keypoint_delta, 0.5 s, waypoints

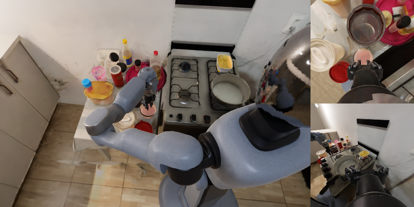R 618 730 653, -54 59 60, 74 -1 67, 102. L -38 1030 601, 0 100 1, 69 -1 73, 28. Camera 1113, 0 85 52, 100 0 0

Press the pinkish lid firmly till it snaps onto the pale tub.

L510502491504500505497501498
